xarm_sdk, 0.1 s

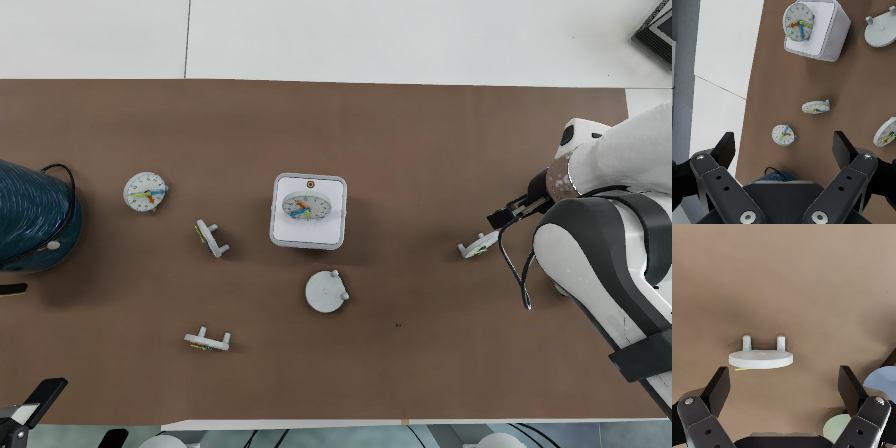R 579 -341 160, -4 -2 -100, 47 -88 0, 87. L 342 227 448, 66 -5 -75, -74 -22 -64, 88. Camera 467 7 765, 14 -1 -99, 0 -100 1
right.set_servo_cartesian([579.2, -340.7, 160.5, -179.9, 2.2, 28.1])
right.set_gripper_position(848)
left.set_servo_cartesian([342.0, 226.6, 448.0, -139.3, -10.3, -82.5])
left.set_gripper_position(850)

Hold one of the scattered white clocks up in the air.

right.set_servo_cartesian([572.5, -333.1, 129.0, -179.9, 10.6, 28.1])
left.set_servo_cartesian([341.8, 225.8, 449.2, -139.3, -10.3, -82.4])
